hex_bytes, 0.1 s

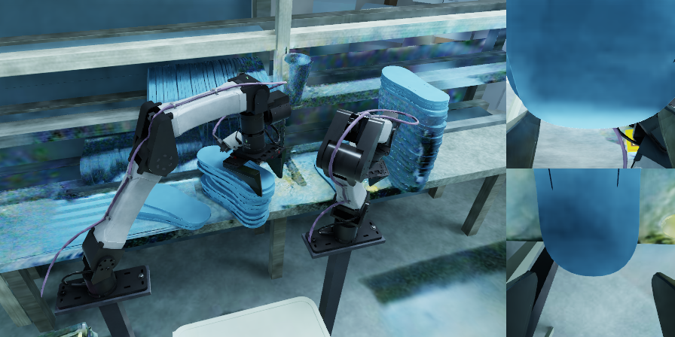R 312 723 865, -13 88 46, 96 -1 29, 86. L 37 616 745, 7 99 -7, 60 1 80, 86. Camera 780, 0 61 79, 100 0 0

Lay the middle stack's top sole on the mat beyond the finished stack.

8078027FE7FD8007F30008208017FE800800800016
